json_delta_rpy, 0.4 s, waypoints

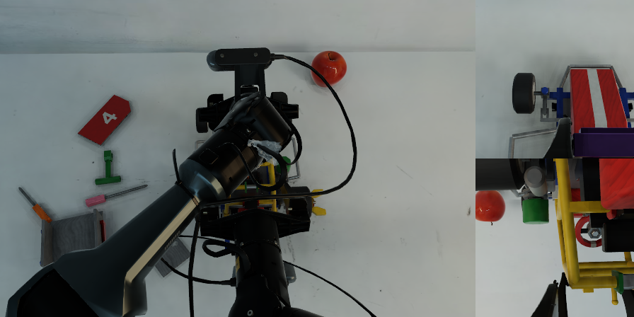R 364 1 170, 93 4 -37, -4 100 0, 91. L 508 6 186, 70 3 -71, 4 -100 0, 68. Camera 97 23 684, 53 0 -85, -1 -100 0

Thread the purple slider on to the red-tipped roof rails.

{"right": {"position": {"x": 5.8, "y": 0.4, "z": -2.6}, "rotation": {"roll": 0.1, "pitch": 0.1, "yaw": 0.0}}, "left": {"position": {"x": -0.3, "y": -0.4, "z": 1.7}, "rotation": {"roll": -0.1, "pitch": -0.4, "yaw": -0.1}, "grip": 0.27}}
